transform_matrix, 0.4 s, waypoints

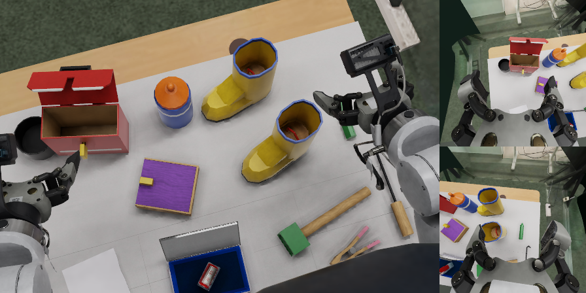R 460 -251 235, 82 10 -57, 13 -99 1, 121. L 461 248 256, 82 -11 -56, -14 -99 0, 121. Camera 193 38 1048, 26 -7 -96, -28 -96 0
right matrix: 0.561 0.128 0.818 0.460 0.080 -0.992 0.100 -0.251 0.824 0.010 -0.567 0.235; gripper: 0.121
left matrix: 0.553 -0.140 0.821 0.461 -0.082 -0.990 -0.114 0.248 0.829 -0.004 -0.559 0.256; gripper: 0.121

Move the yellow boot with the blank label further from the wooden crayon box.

right matrix: 0.628 0.286 0.724 0.461 0.131 -0.955 0.264 -0.283 0.767 -0.071 -0.637 0.229; gripper: 0.114
